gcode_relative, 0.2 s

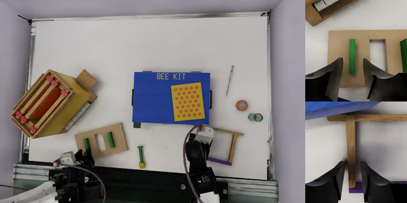R 195 -273 21, 49 -9 -87, -17 -99 0, 29. L 144 212 78, 83 25 -50, 29 -96 1, 37. Camera 327 -194 896, 5 13 -99, 4 -99 -13

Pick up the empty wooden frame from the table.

T1 G91 G1 X-0.9 Y1.3 Z-0.1 A0.1 B0.3 C0.1 S0.0
T2 G91 G1 X0.0 Y0.0 Z0.0 A0.0 B0.0 C0.0 S37.1
